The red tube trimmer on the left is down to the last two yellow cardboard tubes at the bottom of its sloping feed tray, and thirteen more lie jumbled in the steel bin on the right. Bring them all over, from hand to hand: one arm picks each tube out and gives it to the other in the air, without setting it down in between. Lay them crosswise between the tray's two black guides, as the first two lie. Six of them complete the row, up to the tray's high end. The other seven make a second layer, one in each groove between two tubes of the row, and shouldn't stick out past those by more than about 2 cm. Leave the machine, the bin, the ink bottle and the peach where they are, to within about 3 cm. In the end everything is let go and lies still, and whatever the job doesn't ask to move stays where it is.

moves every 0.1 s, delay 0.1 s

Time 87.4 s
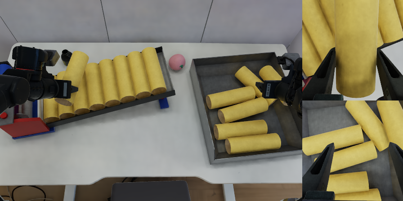C562 R599672355501573568600497502075 L436671349523584549597482484054

R533512498495497491500 L474502502500491503490
R527509498496496491500 L479501502500491503490
R524508497495497491500 L481500502500490504490
R521507497495497491500 L486500501500491504490
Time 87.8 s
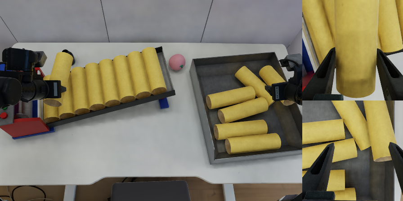C562 R606674355504576565598485511075 L428673350514585551599487495054

R520506498496496491500 L488500501500491504490
R518506497496496490500 L490500500499491503490
R517506497495497490500 L492500500499491503490
R515505497495497491500 L493501500499492504490
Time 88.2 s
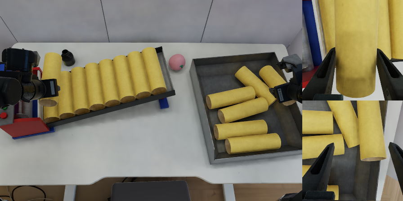C562 R610676356510578562593470523075 L422673350501586551599492511054

R514505497495496491500 L495500501500493504490
R514505497496498493500 L495499501500494503490
R514505497498499496500 L495500501500496502490
R512504497 L497500501
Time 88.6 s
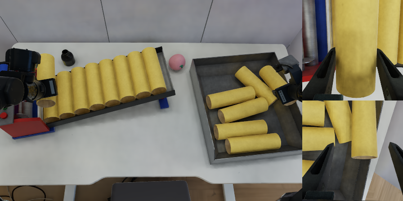C562 R612677356513579560588462530075 L420673349493586550598496519054

R511503496 L498499501
R509502497499503500500
R509502497499503500500
R508502497
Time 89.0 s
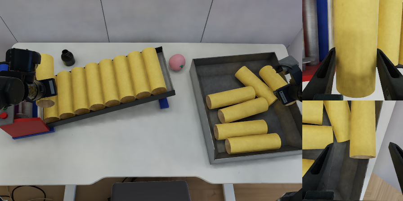C562 R613678356514579559587462531075 L420674349493586550598497520054

R506501498
R503501498
R502501499
hold
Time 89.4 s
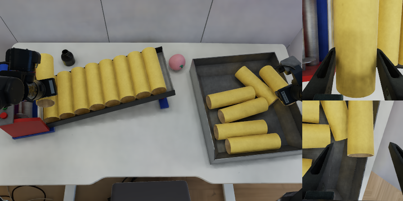C562 R615678355515579559588462529075 L420673350493586550598497520054

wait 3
R504507501 L501507501499500502490
R507515502 L502514501499500505490
R508521503 L503520500498501510490
R507524502 L505522498497501513490
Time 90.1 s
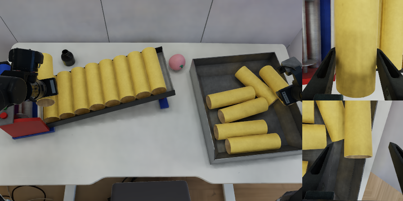C562 R618682356516579559588461528075 L419676351485585550597505522054

R508523502 L505522498497501511490
R508523503 L504522499498502508490
R507523503 L501522499499501504490
R507524503 L500523498
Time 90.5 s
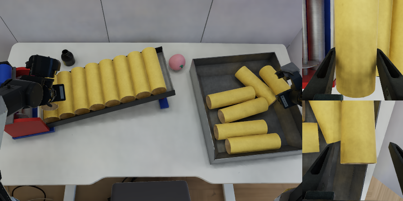C562 R621691358517579559588461528075 L419684351475584548596516521054

R505519502 L499519497
R504515501 L498515497
R501507502500499500466 L499509498499501500514
R500503501500499500466 L500505498499501500508
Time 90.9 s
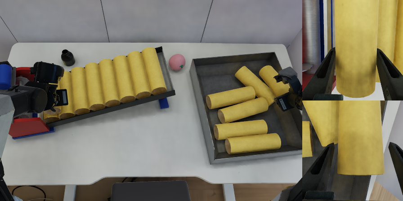C562 R623696358516580558588461528062 L419689350475584548596517521057

R499500501500499500480 L500502499
R500499501501500500488 L500502499
R499499501501500500488 L502492497
R500499501501500500488 L504483496
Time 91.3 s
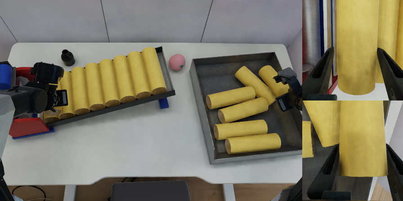C562 R622697359515580558588462529054 L419690350475585547596518520062

R499492503 L507476496
R499485505 L509469499503501500500
R495473509500499501490 L512474499505506500516
R492463512500499501490 L514480499506510501516
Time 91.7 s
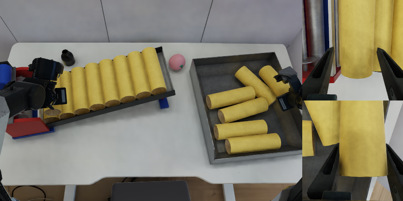C562 R622695359515581557588463530054 L421682349475585547597518519065

R492469512 L511488498505508501509
R481472509501498502490 L510493497504507500500
R470473504498498506490 L511494497504509501500
R465468505497497506490 L513492497506510501500
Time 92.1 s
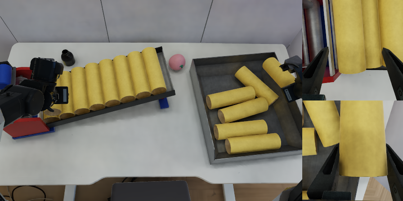C562 R621685360513583555590467528054 L424677349479580556598519509077

R476474507500496503490 L510494497504507500500
R473478504500496504490 L509495497503507500500
R466479498497497506490 L511494498504509501500
R459474499497496507490 L514493498506510501500
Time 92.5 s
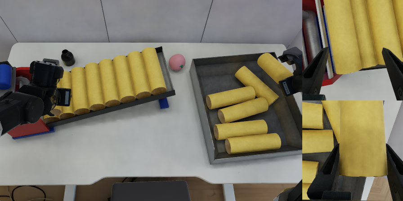C562 R613677359507586551592475530054 L428674349484577562598520500077

R469479503500496504490 L510495497504507501500
R470481501499497505490 L512495497504508501500
R464482496496497508490 L516493498506512501500
R466483499498496507490 L514494497506510501500
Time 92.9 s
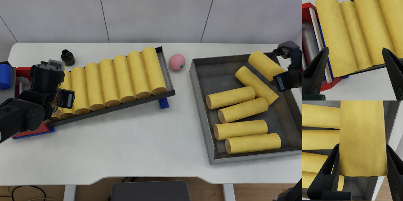C562 R601669357498589546594486532054 L433672349492571570597523487077

R467483499497496508490 L514494496506511501500
R463482495495496510490 L519493497507514502500
R459479496495496511490 L521491497508515501500
R459481495494496511490 L522492496508515501500
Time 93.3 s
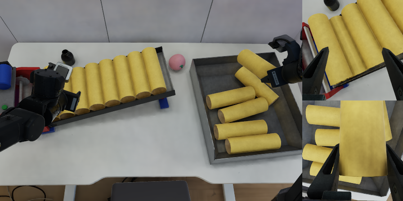C562 R590661355485590540594500534054 L439669349504564577592527473077

R459483495495496511490 L521492496509515502500
R459484495495496511490 L521493496509516502500
R457485493494496511490 L521493496508516502500
R457487494494496511490 L521493496508515502500
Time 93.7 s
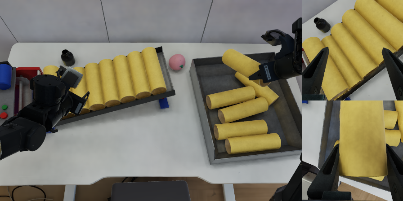C562 R579656352472590533593516534054 L446666349517556581585534459077

R456490493495495511490 L521493496508515501500
R456492492495496511490 L521493496508515501500
R455493491494496511490 L520493496508515502500
R455495491494495511490 L521494496508515502500
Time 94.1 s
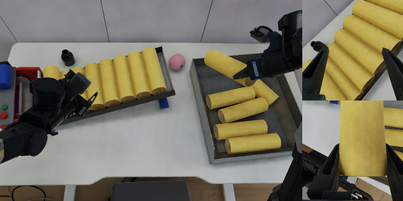C562 R565652349458587525588533534054 L454662349533546582574542447077

R455497491494495511490 L521494497508515502500
R455498490493496511490 L521495497508515502500
R455499490493496511490 L521496497508515502500
R455501491494496511490 L521496496508516502500
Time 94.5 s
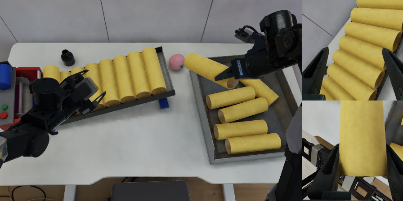C562 R550650346444581516581550531054 L462658348549537579560552439077

R455502491494496511490 L521495496508515502500
R455502489494495511490 L520495497508515502500
R457500489494495511490 L521494497508515502500
R459499489494496511490 L521493499508515502500
